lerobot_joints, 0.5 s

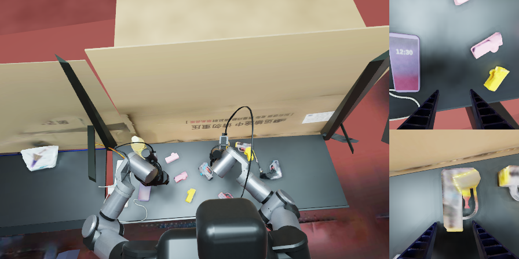R joints -39 -17 37 -82 -13 79 -37, 448 -108 15, 42 -5 -91, -13 -99 0, 54. L joints -27 42 -19 -110 56 103 49, 309 197 102, -1 -17 -99, 1 -98 17, 49. Camera 66 51 1367, 37 -2 -93, -6 -100 0
{"right_j1.pos": -39.2, "right_j2.pos": -17.1, "right_j3.pos": 37.2, "right_j4.pos": -81.7, "right_j5.pos": -13.2, "right_j6.pos": 79.3, "right_j7.pos": -36.8, "right_grip.pos": 52, "left_j1.pos": -26.9, "left_j2.pos": 42.0, "left_j3.pos": -18.5, "left_j4.pos": -110.3, "left_j5.pos": 56.5, "left_j6.pos": 102.8, "left_j7.pos": 48.9, "left_grip.pos": 47}

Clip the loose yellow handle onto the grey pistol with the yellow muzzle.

{"right_j1.pos": -39.9, "right_j2.pos": -18.0, "right_j3.pos": 38.9, "right_j4.pos": -81.4, "right_j5.pos": -14.4, "right_j6.pos": 78.8, "right_j7.pos": -35.3, "right_grip.pos": 52, "left_j1.pos": -26.9, "left_j2.pos": 42.0, "left_j3.pos": -18.5, "left_j4.pos": -110.3, "left_j5.pos": 56.5, "left_j6.pos": 102.8, "left_j7.pos": 48.9, "left_grip.pos": 47}
